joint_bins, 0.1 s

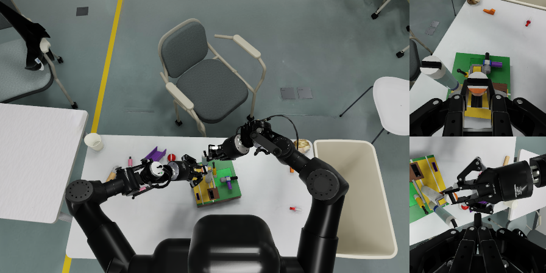R joints 110 -16 -25 64 18 46 -25, 386 34 370, -5 62 -78, -2 78 62, 0. L joints -75 38 0 -98 -73 26 10, 376 60 241, 27 -64 -72, -93 -38 -1, 28. Camera 28 29 1372, 41 3 -91, 6 -100 0

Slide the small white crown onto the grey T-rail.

128 128 128 128 128 128 128 0 125 128 132 128 125 125 127 0
